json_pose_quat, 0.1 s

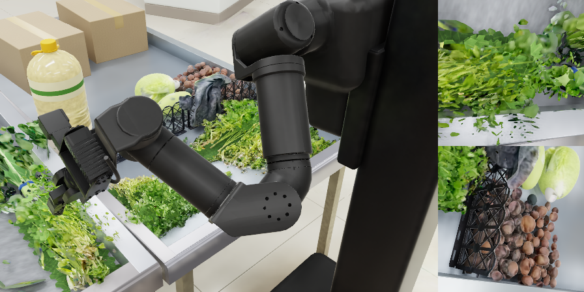R 368 -332 246, 76 22 -61, 27 -96 -1, 108. L 223 573 228, 59 0 -81, 0 -100 0, 46. Camera -503 812 846, 61 -56 -56, -67 -74 0
{"right": {"position": [0.368, -0.332, 0.246], "rotation": [0.064, -0.887, -0.123, -0.440], "gripper": 0.108}, "left": {"position": [0.223, 0.573, 0.228], "rotation": [0.002, 0.950, 0.001, 0.311], "gripper": 0.046}}

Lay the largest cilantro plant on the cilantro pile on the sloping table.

{"done": true}
